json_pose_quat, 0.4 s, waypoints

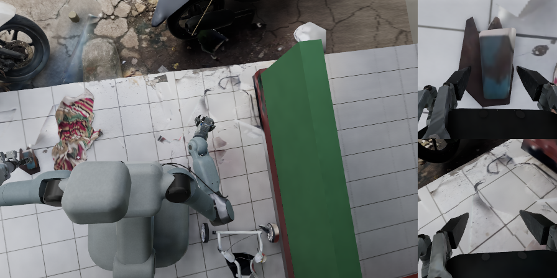R 327 -396 235, 58 -28 -76, -42 -91 0, 81. L 83 709 46, 17 5 -98, 26 -97 0, 71. Camera 145 -197 1683, 4 -14 -99, -1 -99 14
{"right": {"position": [0.327, -0.396, 0.235], "rotation": [0.076, 0.917, -0.202, 0.335], "gripper": 0.081}, "left": {"position": [0.083, 0.709, 0.046], "rotation": [0.014, -0.987, -0.129, -0.090], "gripper": 0.071}}

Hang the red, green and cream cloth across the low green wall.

{"right": {"rotation": [0.075, 0.916, -0.204, 0.336]}, "left": {"position": [0.105, 0.677, 0.108], "rotation": [0.010, -0.989, -0.121, -0.088], "gripper": 0.081}}
